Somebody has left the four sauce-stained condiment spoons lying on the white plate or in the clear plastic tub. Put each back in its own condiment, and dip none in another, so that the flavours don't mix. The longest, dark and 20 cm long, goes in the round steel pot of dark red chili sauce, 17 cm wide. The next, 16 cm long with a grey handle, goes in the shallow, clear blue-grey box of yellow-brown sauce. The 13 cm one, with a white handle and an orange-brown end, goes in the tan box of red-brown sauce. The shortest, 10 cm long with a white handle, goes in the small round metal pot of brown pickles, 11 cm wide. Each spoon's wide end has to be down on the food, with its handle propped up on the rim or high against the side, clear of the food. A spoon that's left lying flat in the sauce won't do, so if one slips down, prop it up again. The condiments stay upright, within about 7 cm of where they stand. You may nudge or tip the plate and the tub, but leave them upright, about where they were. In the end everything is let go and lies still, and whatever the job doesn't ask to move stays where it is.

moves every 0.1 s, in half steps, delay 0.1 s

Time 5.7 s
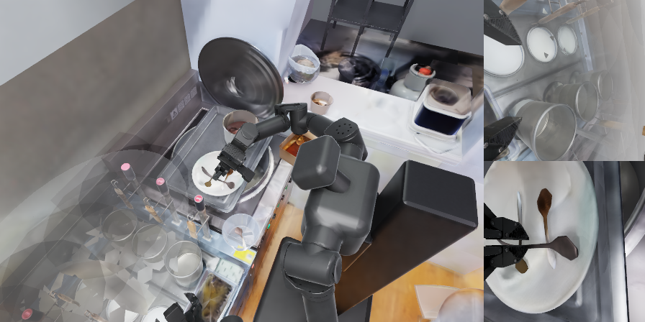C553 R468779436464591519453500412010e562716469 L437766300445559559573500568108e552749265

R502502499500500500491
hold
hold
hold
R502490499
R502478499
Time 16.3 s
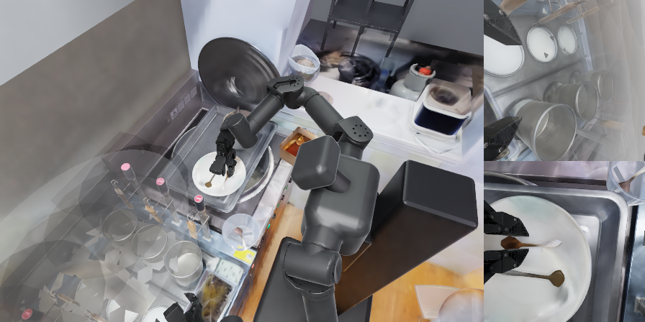C553 R481773437500600500406500533022e551682470 L437766300445559559573500568108e552749265

R499522496
R500518497
R500520500
R502522499
R502518499
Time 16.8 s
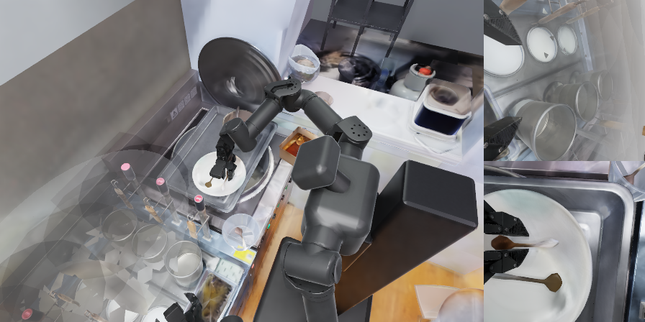C553 R481779436500600500406500533022e550685470 L437766300445559559573500568108e552749265

R499514498
R499514498
R500514500
R502514499
R502510499
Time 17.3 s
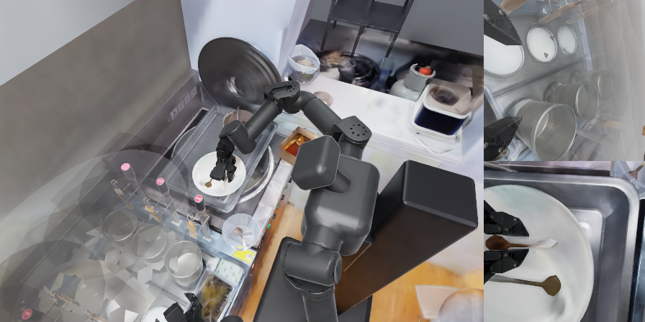C553 R481782436500600500406500533022e549687469 L437766300445559559573500568108e552749265

R502506499500500500478
R502506499500500500477
R502506499500500500484
R503504500500500500490
R504504499500500500490
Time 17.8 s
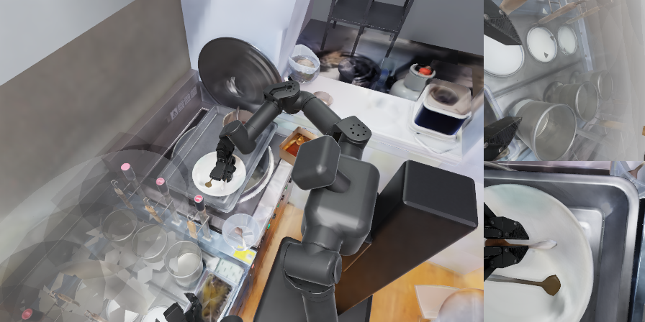C553 R481782436500600500406500533011e549687469 L437766300445559559573500568108e552749265

R502504499500500500490
R502504499
R503504500
R503504500
R502504499
R502504499
R502504499
R503504500
R503504500
R502504499
R502488499
R502474499
R512452496498502504490
R518436497494506509490
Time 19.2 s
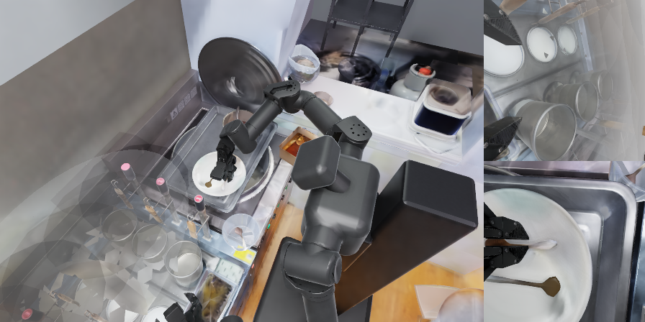C553 R482779436500600499406500533011e551686470 L437766300445559559573500568108e552749265

R529432498494508515490
R535436504496510518490
R546442508499510518490
R547444512499510518490
R530466507498506511490
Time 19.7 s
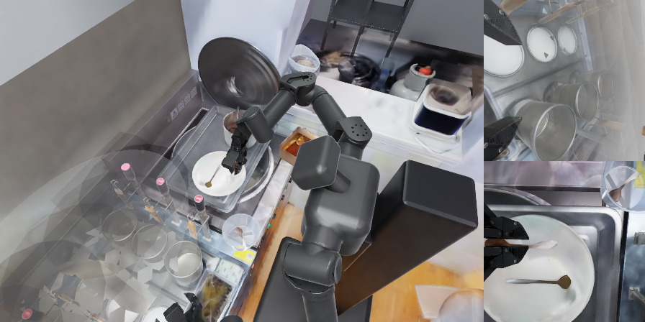C553 R491765437487599497410489541011e563683477 L437766300445559559573500568108e552749265

R510486503
hold
hold
hold
R500498507500502500490e504498502
R506498525500510503490e518498507
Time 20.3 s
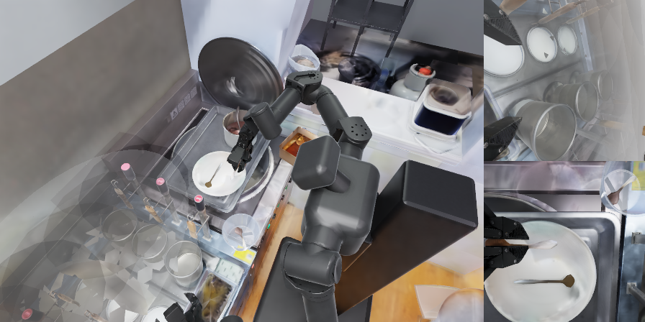C553 R493762437483599497411486543011e569683480 L437766300445559559573500568108e552749265

R516496551500518503490e540496513
R525494576498528504490e563494518
R535492594498536507490e582492519
R550490610497542510490e602494516
R564490619496548511490e618498511
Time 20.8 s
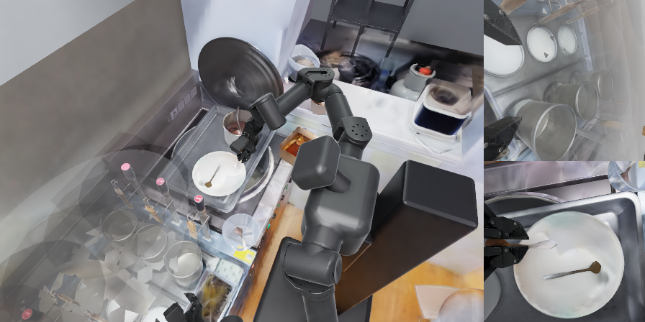C553 R500761453479598499423484562011e583682482 L437766300445559559573500568108e552749265

R580490620496554511490e628502501
R594490615494558512490e633506490
R605490606492560513490e640510477
R614492595492560513490e640516463
R619496578492560513490e633522450
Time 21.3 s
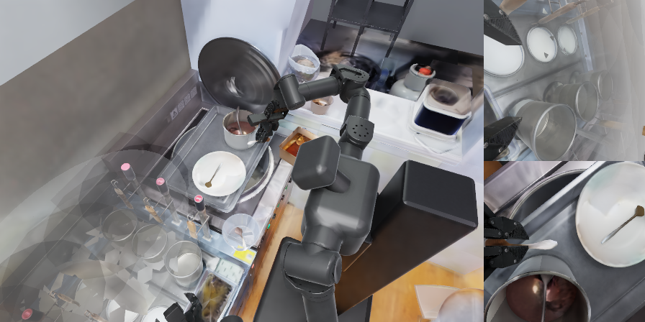C553 R523760481471595506463483591011e615684480 L437766300445559559573500568108e552749265

R618498561491560514490e626528438
R616500545490558513490e616532431
R611502532490554513490e601534424
R602504519490550513490e588534421
R590506507490546510490e574534425
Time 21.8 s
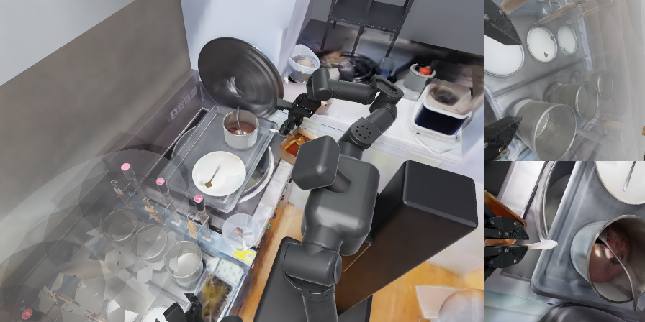C553 R552760494465593514514490599011e644691465 L437766300445559559573500568108e552749265

R574506499490538510490e555530434
R558506497492530509490e541526442
R542506496495524506490e529520456
R522502496497514502490e515512476
R508500497e506506491
